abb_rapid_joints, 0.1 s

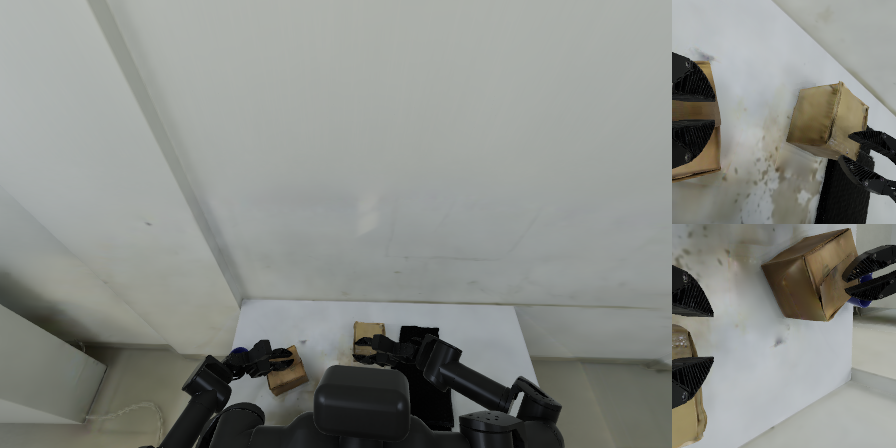R joints -27 -49 65 -105 -18 17 21, 369 -28 144, 25 72 -65, 97 -19 16, 34. L joints 21 46 -5 -106 5 8 -47, 332 219 146, 32 -67 -67, -92 -38 -6, 15. Camera -54 39 1388, 63 2 -78, 3 -100 0
T_ROB_R: MoveAbsJ [-26.9,-49.0,65.5,-105.0,-18.3,16.7,21.1], vmax, fine, tool0;
T_ROB_R: g_MoveTo 34.0;
T_ROB_L: MoveAbsJ [21.1,46.2,-5.3,-106.1,5.1,7.9,-46.7], vmax, fine, tool0;
T_ROB_L: g_MoveTo 15.2;

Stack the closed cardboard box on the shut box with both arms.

T_ROB_R: MoveAbsJ [-27.7,-51.9,64.9,-104.0,-17.6,13.1,23.7], vmax, fine, tool0;
T_ROB_R: g_MoveTo 42.5;
T_ROB_L: MoveAbsJ [14.2,44.5,-11.3,-105.6,0.9,9.1,-47.4], vmax, fine, tool0;
T_ROB_L: g_MoveTo 27.3;
